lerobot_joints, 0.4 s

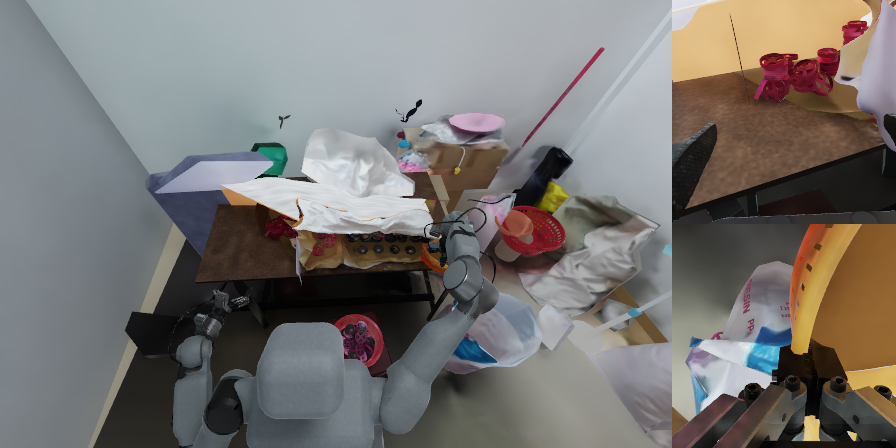R joints 66 54 -144 57 60 -15 -67, 544 -540 145, -2 -16 -99, 88 -47 7, 3. L joints 97 -64 -72 -135 -38 32 25, 423 341 212, 95 -22 -24, -23 -97 -2, 100. Camera -77 -66 1216, 63 1 -78, 1 -100 -1
{"right_j1.pos": 66.5, "right_j2.pos": 53.6, "right_j3.pos": -144.4, "right_j4.pos": 56.6, "right_j5.pos": 59.9, "right_j6.pos": -15.4, "right_j7.pos": -67.1, "right_grip.pos": 3, "left_j1.pos": 97.1, "left_j2.pos": -64.4, "left_j3.pos": -71.9, "left_j4.pos": -134.8, "left_j5.pos": -38.2, "left_j6.pos": 32.3, "left_j7.pos": 25.1, "left_grip.pos": 100}

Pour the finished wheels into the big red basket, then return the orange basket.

{"right_j1.pos": 55.7, "right_j2.pos": 53.8, "right_j3.pos": -141.6, "right_j4.pos": 42.3, "right_j5.pos": 59.6, "right_j6.pos": -7.0, "right_j7.pos": -66.3, "right_grip.pos": 0, "left_j1.pos": 97.1, "left_j2.pos": -64.4, "left_j3.pos": -71.9, "left_j4.pos": -134.8, "left_j5.pos": -38.2, "left_j6.pos": 32.3, "left_j7.pos": 25.1, "left_grip.pos": 100}
